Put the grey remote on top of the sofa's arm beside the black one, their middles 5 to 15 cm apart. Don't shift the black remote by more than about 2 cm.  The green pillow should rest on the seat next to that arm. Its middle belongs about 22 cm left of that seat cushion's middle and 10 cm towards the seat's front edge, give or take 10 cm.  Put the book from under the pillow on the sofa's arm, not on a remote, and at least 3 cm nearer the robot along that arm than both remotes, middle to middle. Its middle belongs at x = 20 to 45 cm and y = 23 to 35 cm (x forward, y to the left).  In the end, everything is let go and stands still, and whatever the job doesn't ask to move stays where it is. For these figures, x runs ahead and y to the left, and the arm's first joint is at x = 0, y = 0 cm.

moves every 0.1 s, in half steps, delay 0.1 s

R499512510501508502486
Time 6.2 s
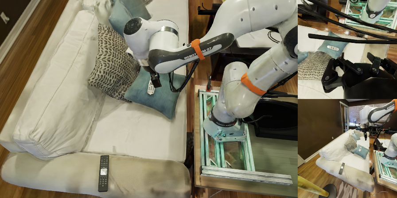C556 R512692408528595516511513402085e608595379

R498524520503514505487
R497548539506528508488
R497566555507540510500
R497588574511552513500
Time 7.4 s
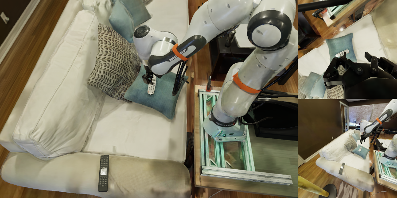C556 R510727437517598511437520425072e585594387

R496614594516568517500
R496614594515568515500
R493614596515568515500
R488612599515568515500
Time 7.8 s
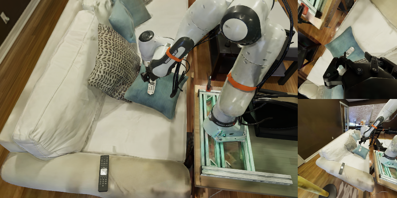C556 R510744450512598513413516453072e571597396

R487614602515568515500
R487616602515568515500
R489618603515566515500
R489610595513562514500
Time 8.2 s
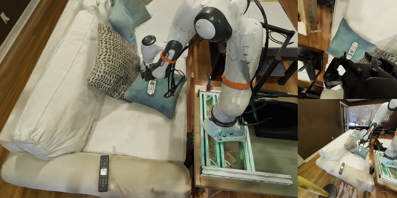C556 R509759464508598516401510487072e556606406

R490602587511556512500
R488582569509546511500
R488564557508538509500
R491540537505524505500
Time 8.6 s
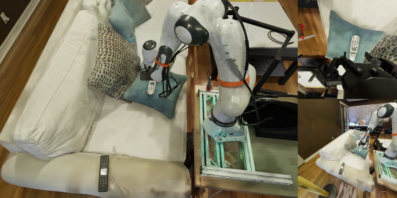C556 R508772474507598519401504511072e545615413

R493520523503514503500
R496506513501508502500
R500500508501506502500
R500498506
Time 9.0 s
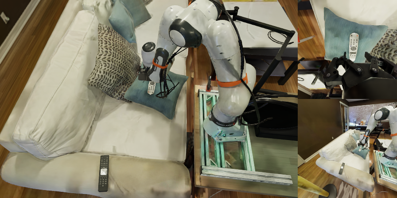C556 R507775476506598520401503516072e542619414

R503500505
hold
hold
hold
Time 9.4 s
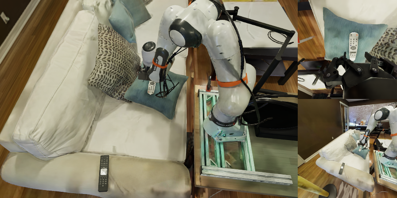C556 R507775477506598520402503518072e542619414

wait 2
R500510500
R501518502
R500532506
R499544510499500498500
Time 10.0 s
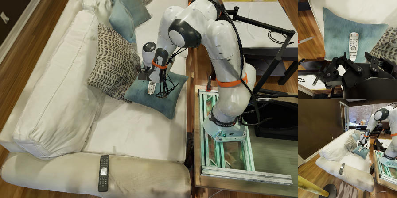C556 R508776477506598520402502518072e541620415

R498562516
R497576518496500499500
R495578517
R496574515
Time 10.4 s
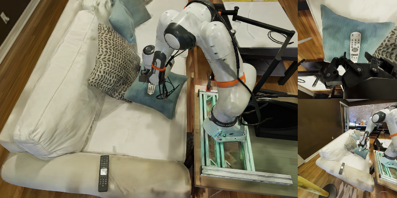C556 R509785478507598519402504519072e538626419

R494560515
R493548510
R490528505
R489514503
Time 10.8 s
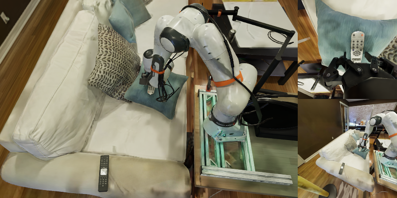C556 R509793480508598519402504520072e535633422

R489506501
R492500500
R494500498
R495500496
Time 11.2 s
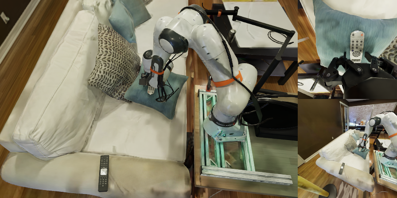C556 R508793481507598519402503520072e534634423

R497500497
hold
hold
hold
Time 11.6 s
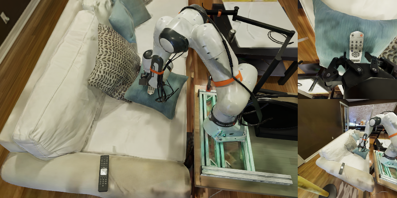C556 R508793481507598518402503518072e535634423

R501500498501500498460
R501500498501500498460
R501500498501500498460
R501500498501500498460
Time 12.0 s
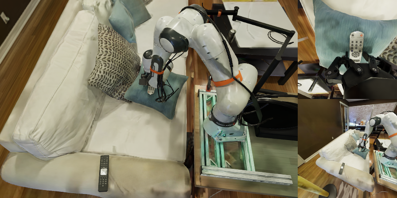C556 R508793481507598518402503518049e535634423

R501500498501500498460
R502500499501500498460
R502500499501500498460
R502500499501500498460
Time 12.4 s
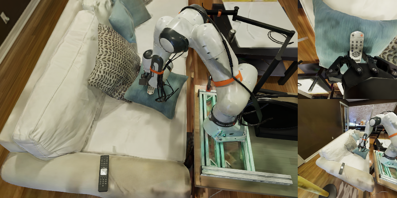C556 R508793481507598518402503518047e535634423

hold
hold
hold
hold
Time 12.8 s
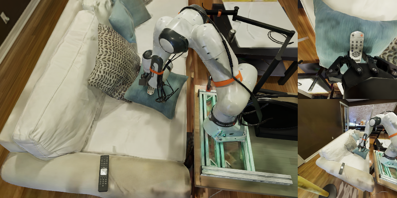C556 R508793480507598518402504517047e534634423

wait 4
R499484496
R499470489498500501490
R496442472495500503490
R492414456493498502490
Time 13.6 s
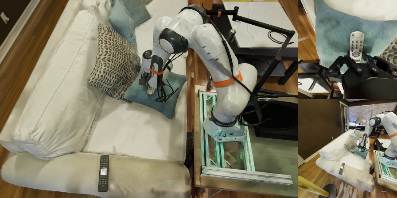C556 R508793480508598519402504518047e535632421

R480390417491496504490
R469376383488494505490
R458390351488492505490
R453410330488492505490
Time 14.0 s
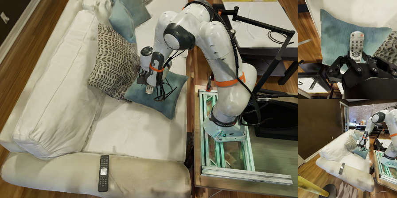C556 R503780470506599515401504515047e539623415

R451436324488494505490
R451454324488496505490
R451464330488496505490
R449468338488496505490
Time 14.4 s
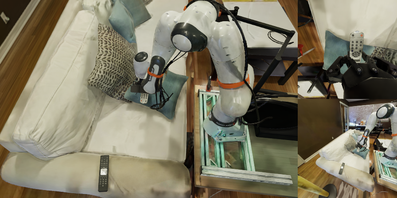C556 R494775444504599510401503511047e541615404

R448468340490496505490
R448468341490496505490
R450468340491496504490
R452468341491496504490
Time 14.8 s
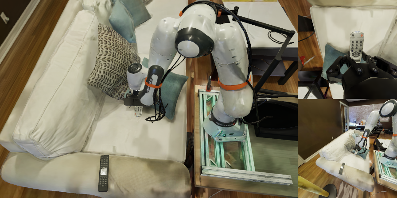C556 R485774419502600505400502508047e540613395

R456470340493496504490
R456470342493496504490
R458472340495496505490
R458472340497496503490
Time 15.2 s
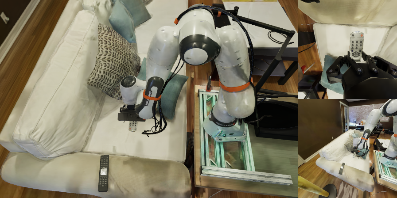C556 R479772394501600501400501505047e539612386

R458474340498494501490
R459476338499494502490
R461480337499494502490
R463484338499494502490
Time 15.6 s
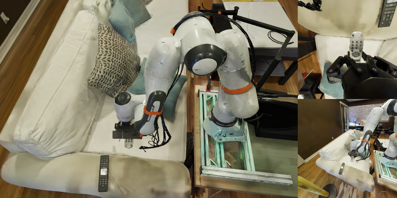C556 R474770369501600501400501501047e539612376

R466490336
R466496336499494502490
R463502338
R463506338500494500490
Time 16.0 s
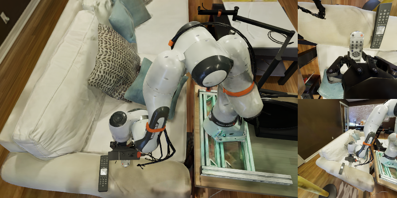C556 R471769344500600501400500497047e539614366

R464524363
R466538386500496500490
R472550432
R475558464
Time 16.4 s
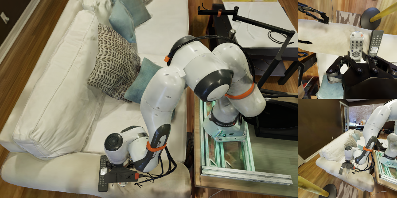C556 R469773325501600501400501494047e537619357

R477542485
R477522493
R477506493
R479494494496502505490
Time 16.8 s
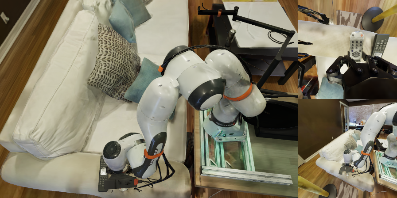C556 R469779324502600502400503494047e533624354

R481492494496502505490
R483492495496502505490
R487494496
R492496500
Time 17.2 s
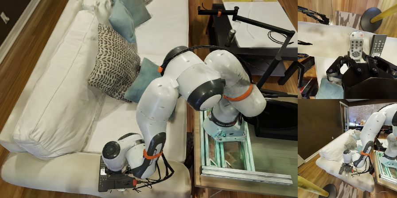C556 R467778323501600501400501495047e533624355

R496498501
hold
hold
R503500497
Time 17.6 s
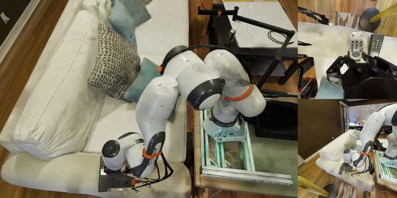C556 R466778324500600500400500496047e533624355

hold
hold
hold
hold
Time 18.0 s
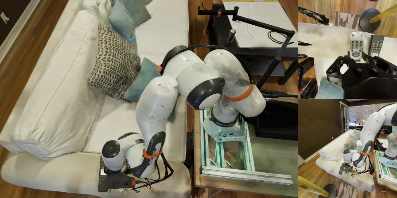C556 R466778323500600500400500495047e533624355

hold
R501506502
R501512502
R502514501
R502520501
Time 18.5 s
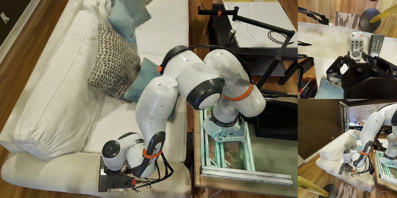C556 R466778323500600500400500495047e532625355

R500522500
R500522500
R498522499
R496522499
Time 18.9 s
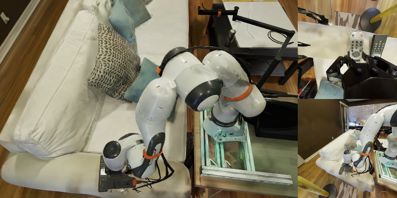C556 R467781323500600500400500495047e532626355

R494520498
R492522498
R492524498
R492522498
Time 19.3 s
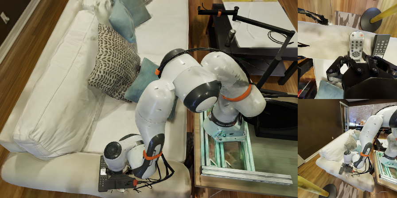C556 R467783323500600500400500495047e531627354

R492522498
R500500500
R500500500
hold
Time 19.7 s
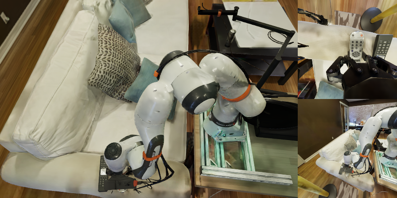C556 R467785323500600500400500495047e530629354

hold
R500498500500500500524
R500498500500500500524
R500498500500500500524
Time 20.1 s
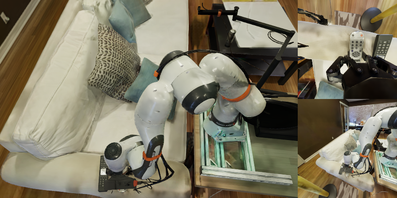C556 R467785323500600500400500495053e530629354

R500498500500500500517
R500498500500500500507
hold
hold
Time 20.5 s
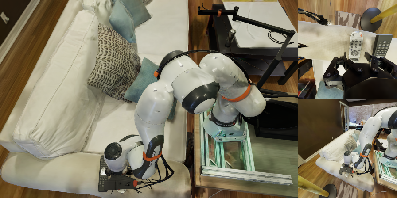C556 R467785323500600500400500495070e530628354

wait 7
R502486501
R502474501
R503452503
R507434504
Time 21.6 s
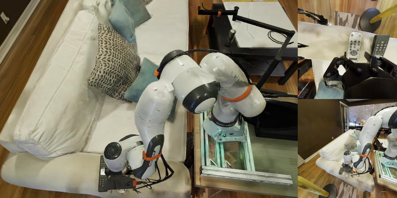C556 R466782323499600499400499495069e531626355

R516410532
R523392559
R530412604501502496500
R536436643
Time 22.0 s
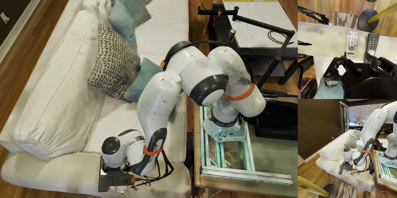C556 R465770328498600500400498496069e536619359

R541466668499502496500
R543486675
R541494670499502498500
R536496664
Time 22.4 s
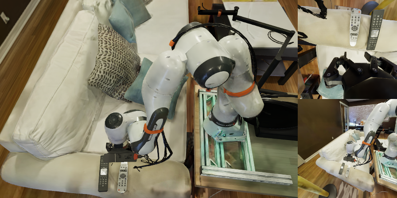C556 R470766354500600501400500498069e541612369

R533496659498502501500
R530494656
R528494656498502501500
R528494658
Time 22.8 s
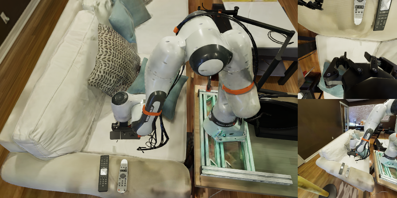C556 R474766379501600501400501501069e542610379

R526496657
R526498657499500502500
R526500657
R526502657499500502500
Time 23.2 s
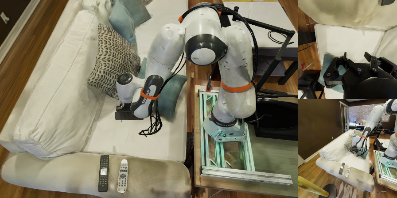C556 R478766404501600501400501502069e543609388

R524506657498502501500
R522508656
R517514659
R516520661498500501500
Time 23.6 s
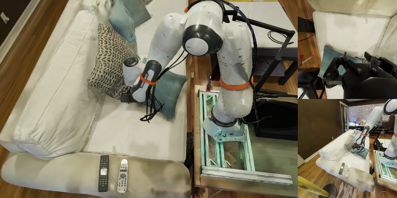C556 R483765429500600501400500504069e545610398

R516526661
R518532661498502499500
R518534661
R518538661497502497500
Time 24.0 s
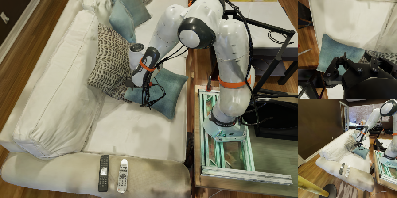C556 R487767453499600502400499507069e545613408

R520540662
R520540662
R524542663496500499500
R526544663
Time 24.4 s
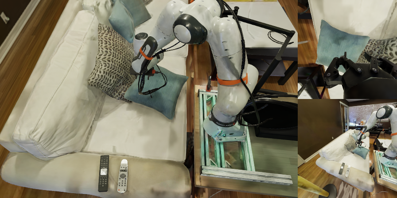C556 R492769477499600502400499508069e546619419

R530548663498502501500
R535550662499502504500
R537552660502502509500
R540552659505504512500
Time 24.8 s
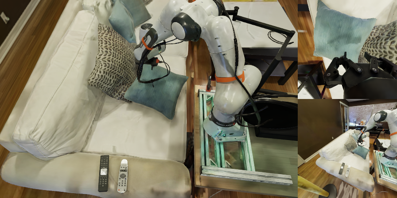C556 R500772502498600504401497511069e548626430

R542554658506504516500
R542554658509504519500
R544556658510504522500
R546556659510504522500
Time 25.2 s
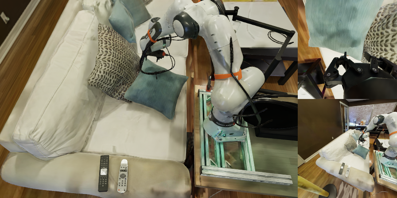C556 R509776524491599509402490514069e553635441

R539554640508502521500
R531550623509502519500
R518544597508502517500
R509540577507502512500
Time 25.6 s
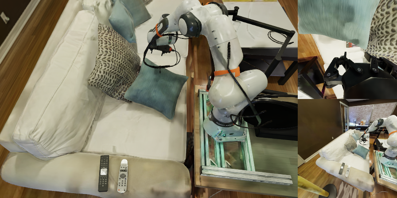C556 R517780542483598513403481516069e560644450

R496534549504500509500
R492528529502498507500
R489524516
R491520510
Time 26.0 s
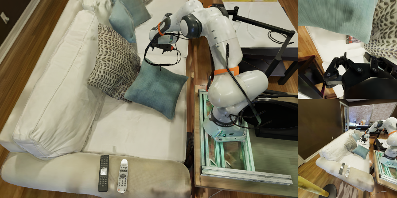C556 R518782548481597515404479516069e562648453

R494520507
R496520505
R501518504
R501514504
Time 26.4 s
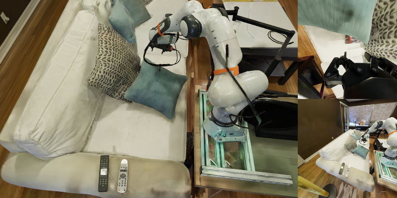C556 R517784548480597514404478516069e562650453

R501508504
hold
R498498501
R498496499
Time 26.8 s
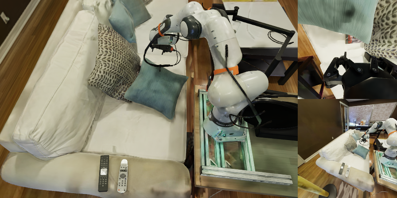C556 R517785549479597514404477515069e563651454

R499496498
R501498496
R501498496
R501498496
R501498496
R501498496
R501498496
R501498496
R501498496
R501498496
R501498496
R501498496
R501498496
R502498499
R502496499
R502496499
R502496499
hold
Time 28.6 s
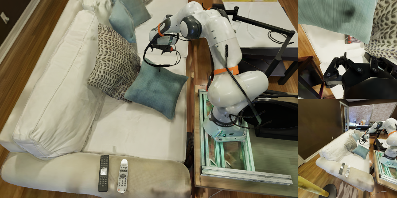C556 R517785549479597515404477515069e563651454

hold
hold
hold
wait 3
R500516500500500500516
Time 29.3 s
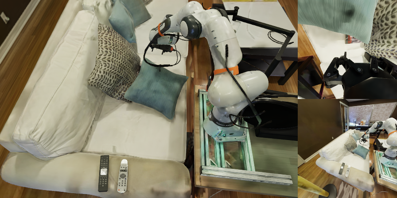C556 R517785548479597515404477515069e563651454

R501532498500500500516
R501558496500500500514
R499580496
R499600498
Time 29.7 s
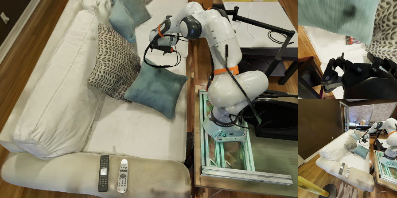C556 R518788546480597514404478516086e562653454

R496610501
R491614508
R488614511
R485606502
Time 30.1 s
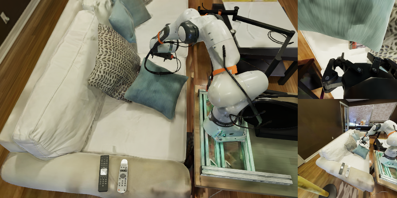C556 R519803543482597513404479517086e561661456

R484600491503498503500
R478572467499498502500
R476548447496498501500
R474526432494498500500
